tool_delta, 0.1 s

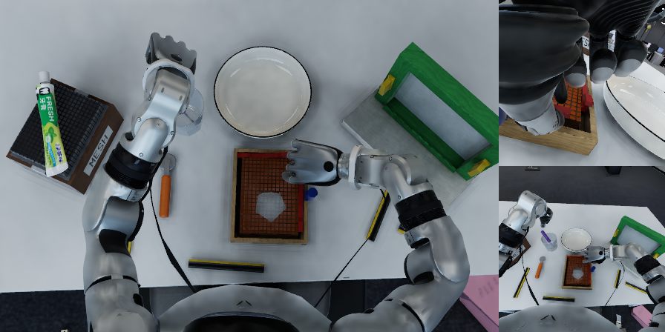R 92 910 228, -10 99 13, 99 11 -4, 17, tips 8 -78 134, 6 -107 134, 13 -74 87, 27 -78 83, 40 -81 75. L -122 788 347, -27 96 -7, 17 12 98, 31, tips -5 73 134, -6 118 133, 5 79 82, 19 82 79, 34 82 75. Camera 947, 0 97 25, 100 0 0

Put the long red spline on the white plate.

R500502506499501500499t500500500i500501500 L500500500500500500505t500500500i500500500
